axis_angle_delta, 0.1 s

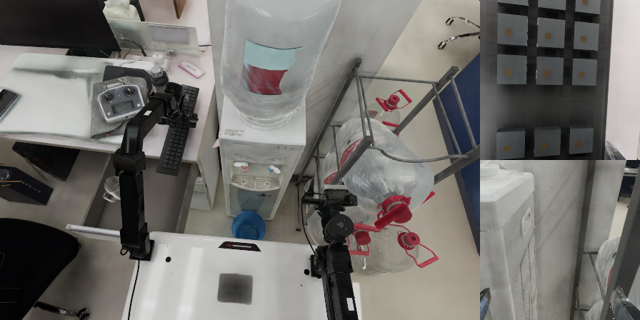R 244 -291 162, 100 1 -6, 1 -100 3, 88. L 499 261 48, 30 0 -95, -2 -100 -1, 81. Camera -124 -29 965, 46 3 -89, 9 -100 1

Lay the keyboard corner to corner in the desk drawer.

right position: 0.0 0.0 0.0
left position: -2.3 0.7 1.3; rotation: -0.11 -0.44 -0.89 3.8; gripper: 3.9
